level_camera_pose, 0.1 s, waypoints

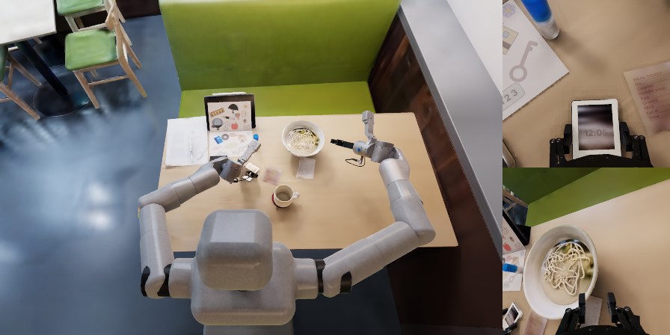R 374 1075 683, -39 68 62, 88 47 4, 29. L -16 1219 612, 28 86 43, 84 1 -55, 62. Camera 1238, 0 89 46, 100 0 0
R594769421461568562588547504029 L496805403528586543584501445062

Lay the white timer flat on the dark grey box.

R594769421461568562588547504030 L494797403528585544584500446050
